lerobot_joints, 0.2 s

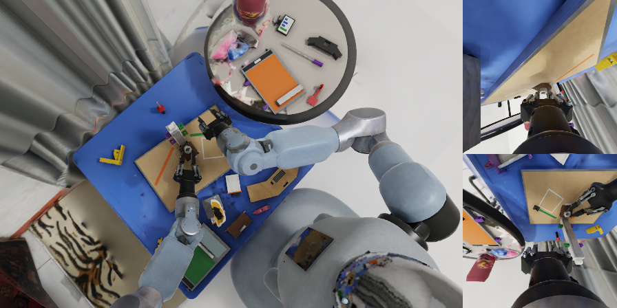R joints -32 64 -21 110 -96 25 -83, 532 -113 176, 69 -13 -71, 19 98 0, 39. L joints 0 -54 92 -83 129 20 28, 515 5 43, 67 -63 -40, 74 59 31, 26. Camera 267 52 1304, 10 -11 -99, -73 -69 0
{"right_j1.pos": -32.3, "right_j2.pos": 63.6, "right_j3.pos": -21.5, "right_j4.pos": 109.5, "right_j5.pos": -95.6, "right_j6.pos": 25.4, "right_j7.pos": -82.6, "right_grip.pos": 38, "left_j1.pos": -0.4, "left_j2.pos": -54.4, "left_j3.pos": 92.5, "left_j4.pos": -82.8, "left_j5.pos": 129.1, "left_j6.pos": 20.4, "left_j7.pos": 27.7, "left_grip.pos": 25}

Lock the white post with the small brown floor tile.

{"right_j1.pos": -32.3, "right_j2.pos": 63.6, "right_j3.pos": -21.5, "right_j4.pos": 109.5, "right_j5.pos": -95.6, "right_j6.pos": 25.4, "right_j7.pos": -82.6, "right_grip.pos": 38, "left_j1.pos": -2.4, "left_j2.pos": -53.7, "left_j3.pos": 92.1, "left_j4.pos": -84.5, "left_j5.pos": 124.4, "left_j6.pos": 17.2, "left_j7.pos": 23.5, "left_grip.pos": 0}
